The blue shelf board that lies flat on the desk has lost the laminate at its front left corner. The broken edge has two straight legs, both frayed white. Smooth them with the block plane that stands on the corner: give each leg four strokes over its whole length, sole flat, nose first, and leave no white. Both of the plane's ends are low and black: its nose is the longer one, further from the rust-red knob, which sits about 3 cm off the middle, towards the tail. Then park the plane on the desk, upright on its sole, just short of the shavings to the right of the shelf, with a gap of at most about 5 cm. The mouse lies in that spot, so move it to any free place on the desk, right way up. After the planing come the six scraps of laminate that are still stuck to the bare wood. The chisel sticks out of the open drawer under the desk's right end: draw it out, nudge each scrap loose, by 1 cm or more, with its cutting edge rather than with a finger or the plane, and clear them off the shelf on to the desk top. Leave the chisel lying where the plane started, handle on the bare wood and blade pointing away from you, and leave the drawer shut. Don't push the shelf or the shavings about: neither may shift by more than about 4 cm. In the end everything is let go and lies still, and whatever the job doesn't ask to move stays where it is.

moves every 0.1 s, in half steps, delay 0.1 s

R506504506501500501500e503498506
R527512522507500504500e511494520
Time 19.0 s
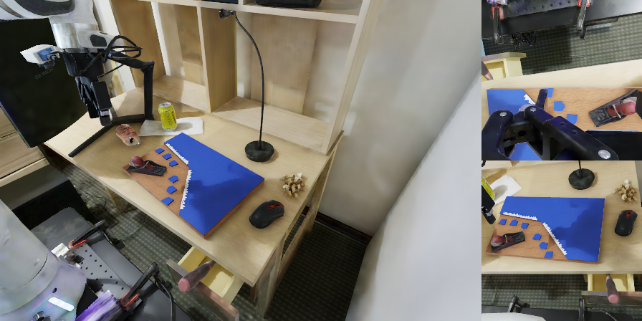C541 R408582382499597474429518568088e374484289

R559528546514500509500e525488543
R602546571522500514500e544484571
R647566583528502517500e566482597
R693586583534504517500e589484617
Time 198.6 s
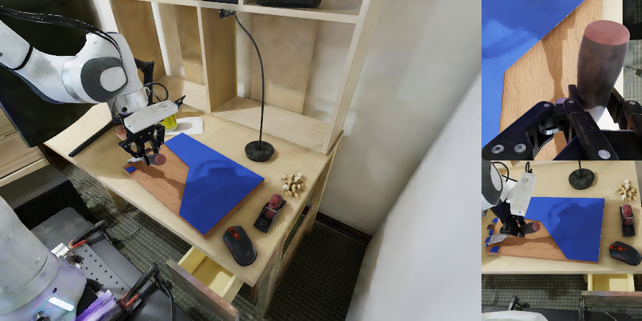C541 R429620390509599493435500424034e390481308

R526462486481488474490
R530458485479490470490
R534458484478490469490
R531476486482494476490
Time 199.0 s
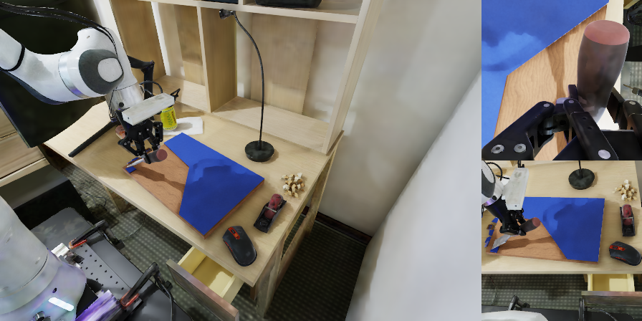C541 R431617389519597487443500418034e389481308

R526494489489500483490
R523508492493504487490
R521516493493504490490
R516518496494504491490
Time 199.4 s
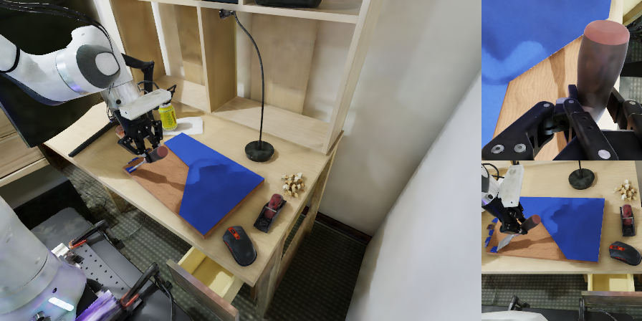C541 R432616388525596484445500416034e388481308

R511516500496504493490
R503510509497504491490
R495506518499504493490
R481504527499504493490
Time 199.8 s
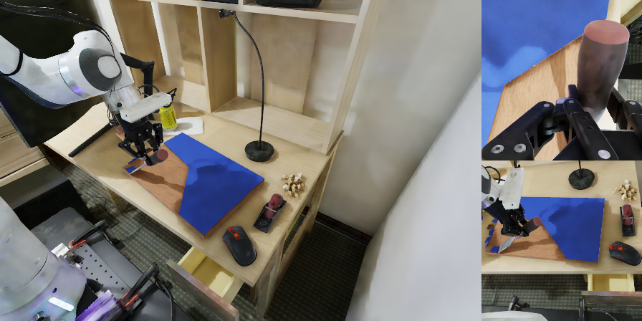C541 R432618387525595482445499416034e389481310

R473504535499504493490
R460500542497504491490
R451498545494504491490
R447492546492504489490
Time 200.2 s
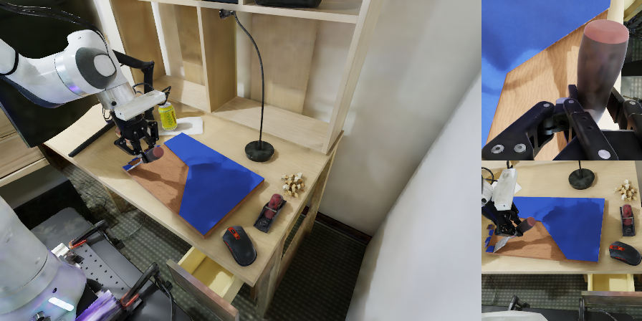C541 R427618391527595483446500416034e389482312

R446488544490506487490
R453492540489506486490
R460496536488506484490
R471502531488506484490
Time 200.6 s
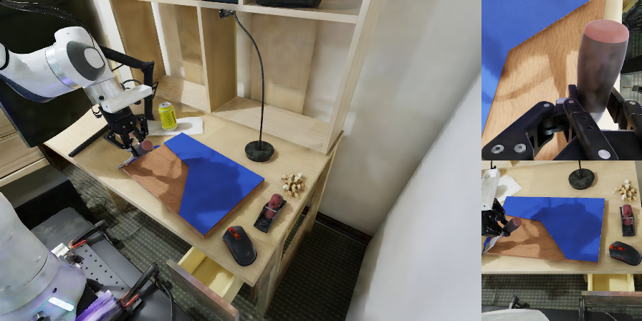C541 R418617397530594481446500416034e388482316

R478508529490506484490
R484508527493506487490
R487506524495504489490
R488500522496504490490
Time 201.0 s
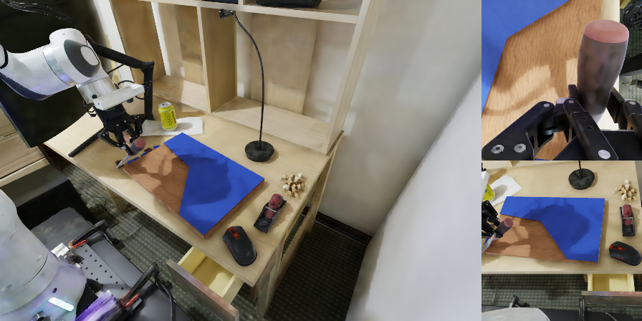C541 R413618401532592478445499416034e389483321

R488496522496504490490
R496486515499504493490
R504476507500504497490
R521460493504504504490
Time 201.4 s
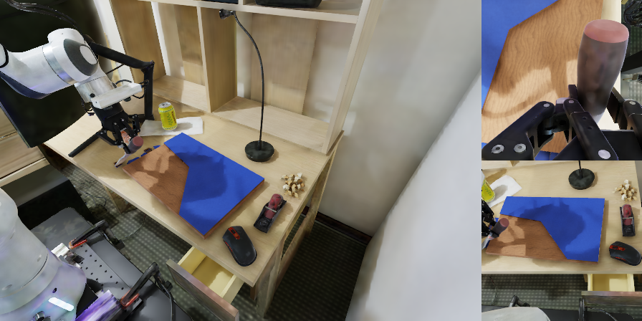C541 R410618403532592478446499416034e390483322

R536448482508504511490
R537450481508504509490
R531462481506502503490
R517478483
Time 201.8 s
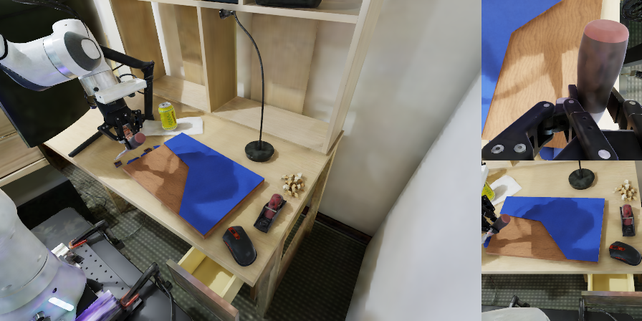C541 R413614403527594480444498417034e389483319

R506490486
R504494490
R504496493
R504494496
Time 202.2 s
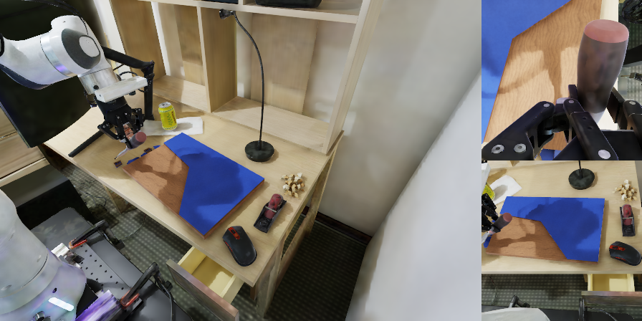C541 R414612401527594480444499417034e388482316

R504494496
R504496499
R504498499
R503500500
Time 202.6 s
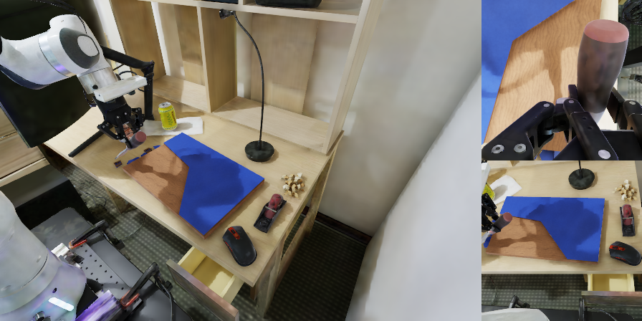C541 R415612401528594481444500417034e388482315

R500500500
hold
hold
R501498504507514502490
R503496506513528504490
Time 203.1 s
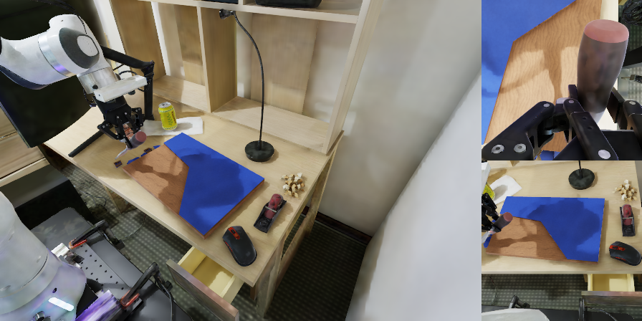C541 R415612401528594481444500417034e387482315

R507492507518542505490
R508490506521550505490
R508502506521554505490
R506514506521554505490
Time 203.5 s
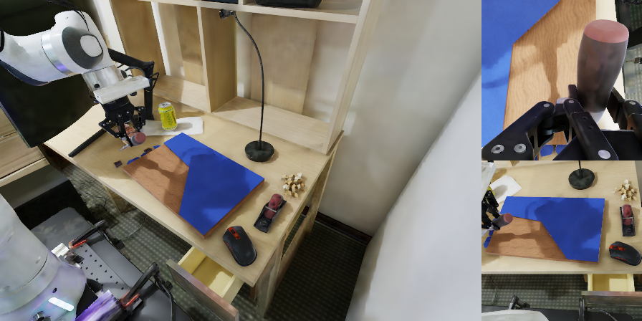C541 R415611403520597485428504430034e387482314

R503526506520554503490
R503532506520556503490
R501534507520556506490
R501536510520556506490
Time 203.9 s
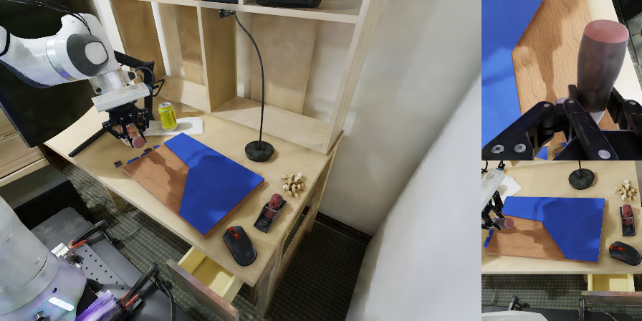C541 R416613404516598491415508448034e387482313

R498538513520556506490
R497540514518556507490
R494542517518556507490
R494542517518556507490
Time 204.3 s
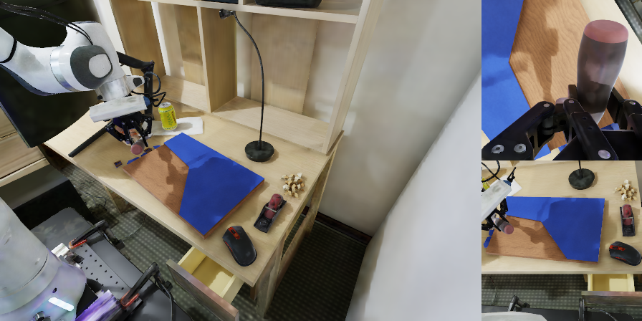C541 R416618405511599499404510475034e388482314

R493544518518556507490
R491544520517556509490
R490544521517556509490
R487544521518554510490
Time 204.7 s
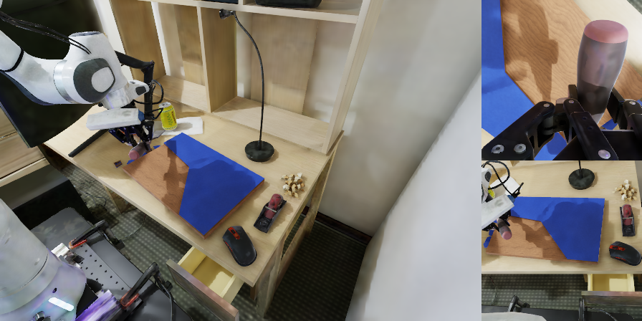C541 R416622408508599507400508501034e390482316

R486544522518554510490
R483546522518554510490
R481558524518556510490
R480570525518556510490
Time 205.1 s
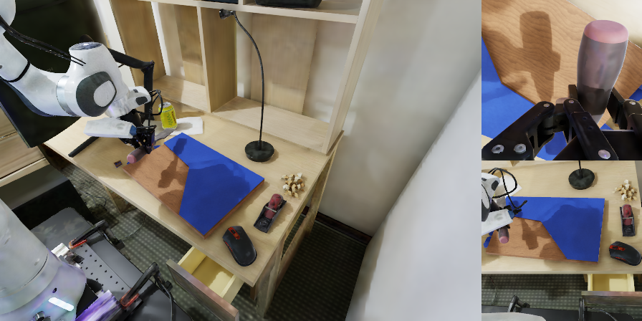C541 R415626411508598517404503527034e393483321

R478580524517552509490
R478582521515548510490
R481574518511540511490
R484568515506528509490
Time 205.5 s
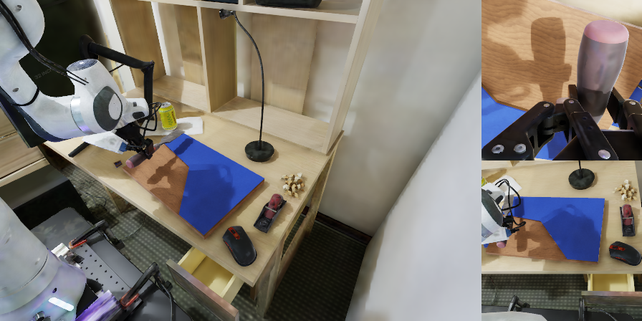C541 R414634412510596524412497548034e398485328

R488558517500516506490
R494550517497510503490
R497544517499506501490
R498540513
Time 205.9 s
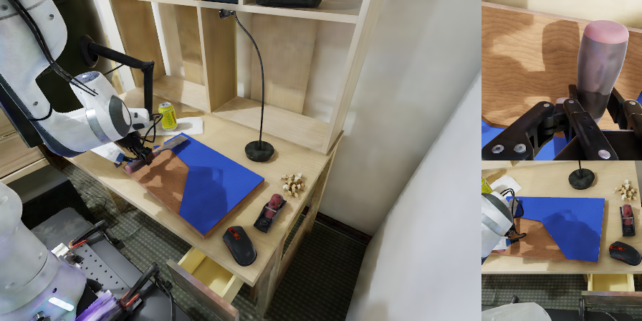C541 R412639413508596525415494553034e400488335

R500540508
R501540507
R501538507
R501536507
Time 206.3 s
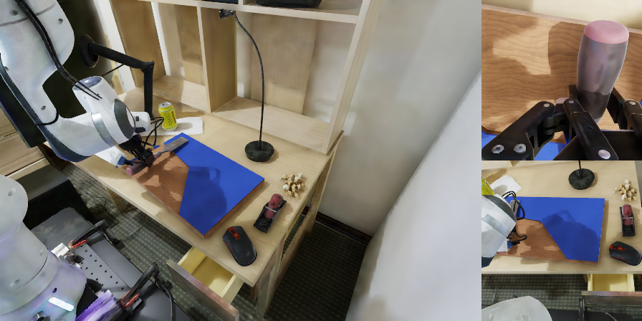C541 R412642413508596526415493553034e399490339

R501530507
R503526506
R501524504
R503524503
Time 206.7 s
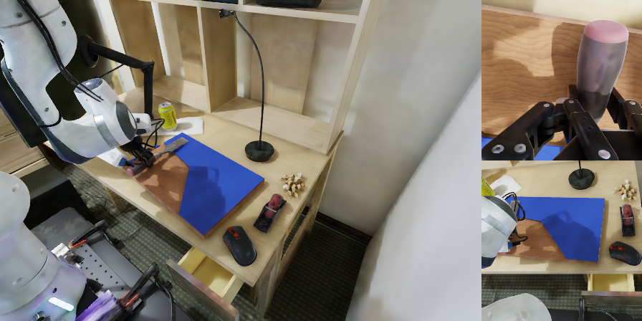C541 R412643414508596526416493553034e399491341

R503524503
R503522503
R503518503
R503512500
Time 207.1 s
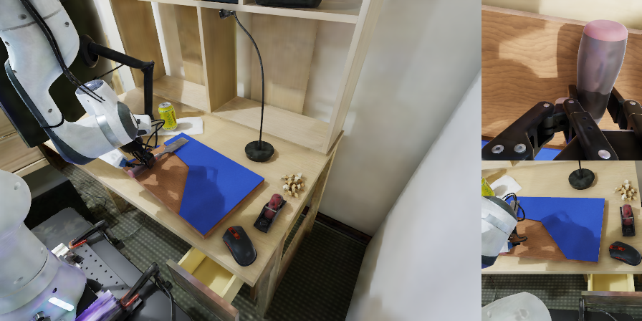C541 R412645414509596525416494553034e398492343

R503504500
hold
R500496497
R500496497
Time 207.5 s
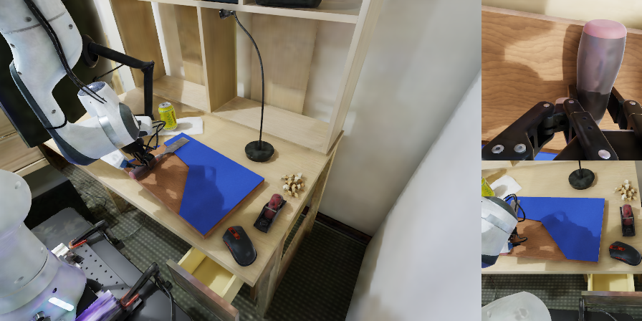C541 R412646415509597524416494554034e398493345

R500496497
R500496497
R500496497
R500496497
R500496497
R500496497
R500496497500500500519
R500496497500500500519
R500496497500500500519
R500498497500500500512
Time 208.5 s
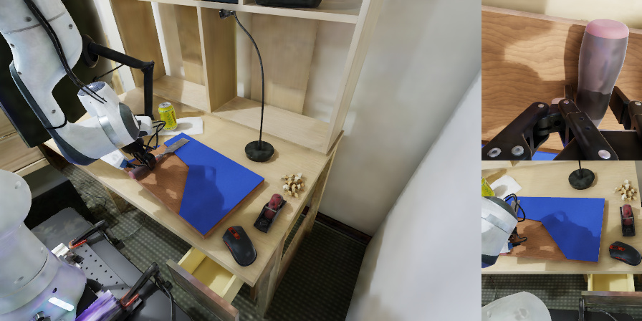C541 R412646415509597525416494554052e398493344

R501498496
R500500494
R500500494
R500500494
hold
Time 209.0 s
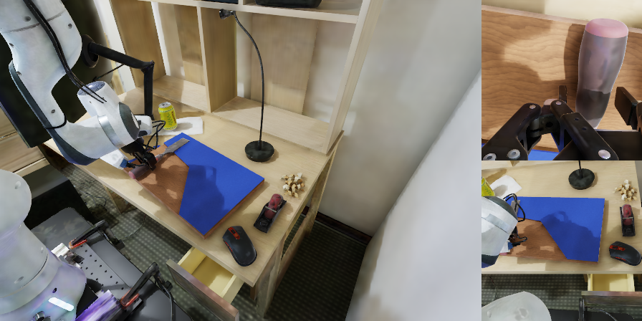C541 R412646415509597525416494554054e398492344

hold
hold
hold
R501476501
R501452501
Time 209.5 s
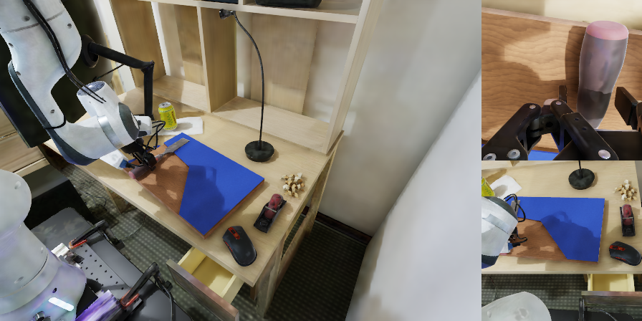C541 R412646414508597525416494554054e399491342

R506426497494500500500
R513406490492498500500
R530410474487498501500e461454391
R546422458484496501500e449462402
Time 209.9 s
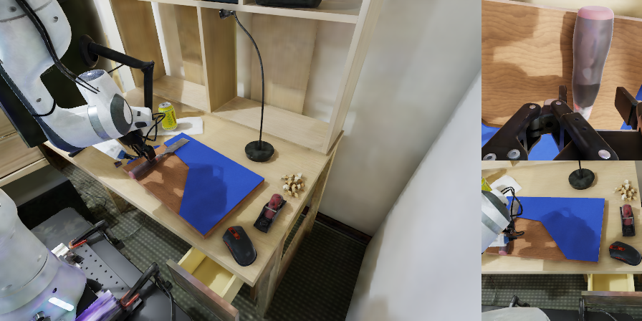C541 R414638416508597523417494556054e400488334

R562448446483494503500
R570472443486494503500
R573494446487496504500
R576508449489498505500
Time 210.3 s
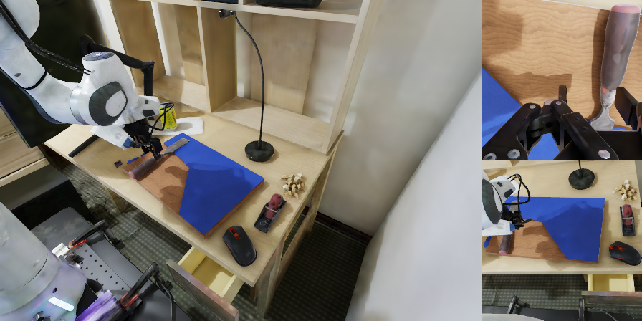C541 R425629408508599515417498556054e396484323

R576512452489498505500
R576512454489498505500
R571512456490498507500
R570510457490498507500
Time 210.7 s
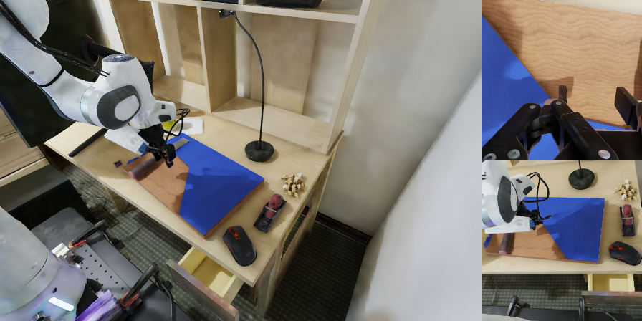C541 R436631399506599509417500556054e398484321

R569510456491498506500
R569510456494498506500
R567512451496496504500
R566512447497496506500
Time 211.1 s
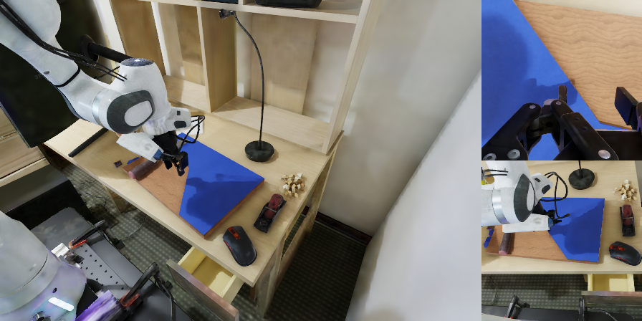C541 R448632389505600505417501556054e400484320

R562514443499498504500
R557516439
R553518434499498504500
R552518433
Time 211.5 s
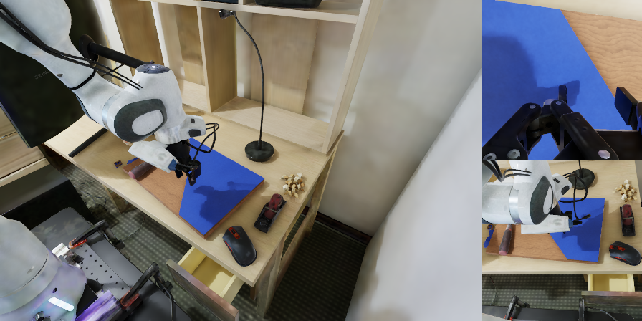C541 R457633379504600503417501556054e402484318

R551516431
R549516430
R546516427
R544516427
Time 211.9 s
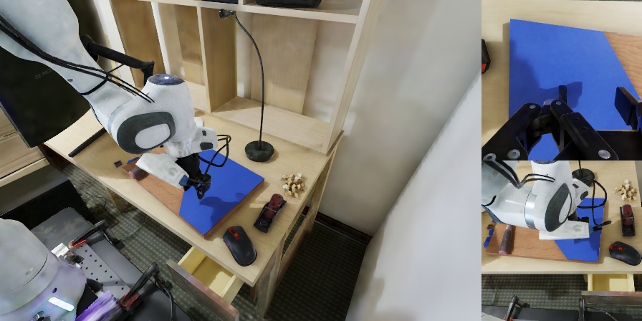C541 R464635368503600502417501556054e404483317

R542516426501498501500
R541514424
R538514421
R537516420
